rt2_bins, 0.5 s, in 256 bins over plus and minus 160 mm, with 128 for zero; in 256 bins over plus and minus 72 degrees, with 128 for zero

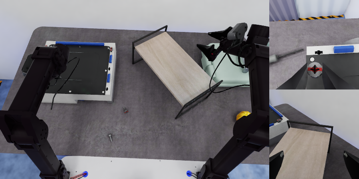R 507 -291 307, 62 70 -35, 74 -67 -3, 88. L 367 408 198, 4 72 -69, 100 -6 -1, 20. Camera -6 6 861, 45 -1 -89, 0 -100 1

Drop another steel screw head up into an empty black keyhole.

0 128 128 128 128 128 128 0 136 160 110 138 129 135 255
